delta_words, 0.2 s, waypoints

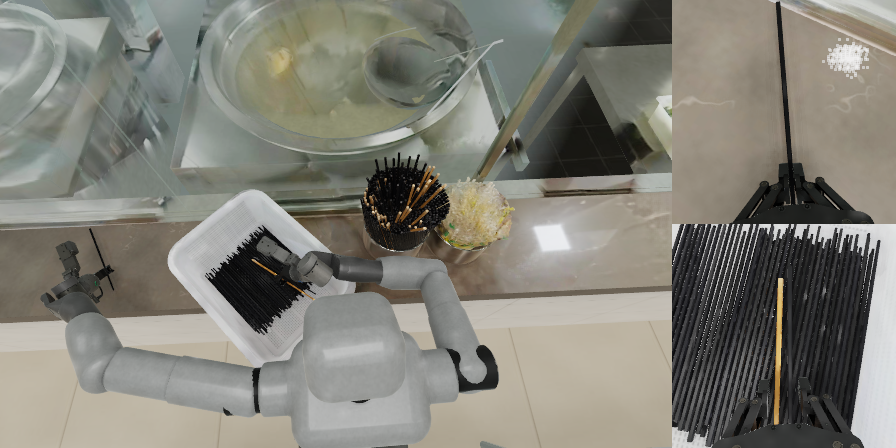R -196 1041 353, -50 83 25, 48 2 88, 28. L -793 1071 373, -32 78 53, 83 -4 55, 5. Camera 1112, -2 89 45, 100 2 0

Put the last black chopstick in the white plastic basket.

R right 6 up 35 away 7 tipaway 3 cw 1 tipleft 5 L right 23 up 12 near 9 tipaway 13 cw 8 tipright 5 close 5
